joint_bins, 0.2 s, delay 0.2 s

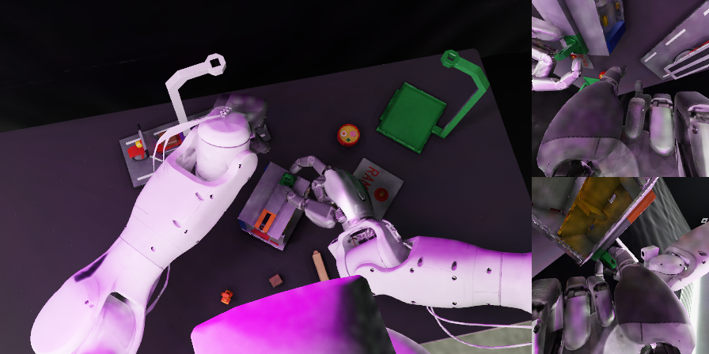R joints 50 -50 1 108 -85 -58 -31, 440 -72 127, 51 70 -50, -81 59 0, 28, tips -49 -75 200, -46 -110 199, -28 -77 98, -6 -78 91, 12 -85 82. L joints 65 -15 24 71 -109 34 -28, 542 -38 118, -5 -15 -99, 100 -4 -5, 30, tips -47 78 196, -47 116 196, -26 79 99, -6 81 93, 13 87 83. Camera 172 34 1059, 29 -6 -96, -21 -98 0

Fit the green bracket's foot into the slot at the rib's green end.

127 124 129 133 127 128 128 84 128 128 128 128 128 128 128 128 128 128 128 128 128 128 128 127 124 130 136 130 130 129 77 128 128 128 128 128 128 128 128 128 128 128 128 128 128 128
